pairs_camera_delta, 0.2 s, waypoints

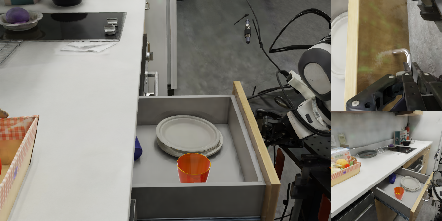R 254 82 1071, -49 39 78, 84 46 29, 9. Camera 713, 0 -86 -52

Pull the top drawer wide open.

position x=+19 y=+2 z=-3 rotation rx=+0.3 ry=+0.4 rz=+0.1 grip=-8
